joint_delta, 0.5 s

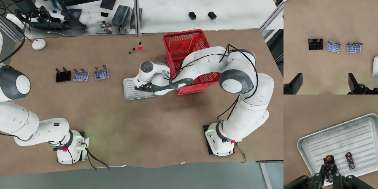R joints 29 26 27 -116 -34 142 -87, 373 -22 113, 20 3 -98, 20 98 7, 19. L joints 10 4 -10 -78 1 81 -4, 556 552 531, -1 -1 -100, 10 -99 1, 88. Camera -175 15 1166, 41 -1 -91, -5 -100 -1

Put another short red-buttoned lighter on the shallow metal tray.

R541621467560380539432481
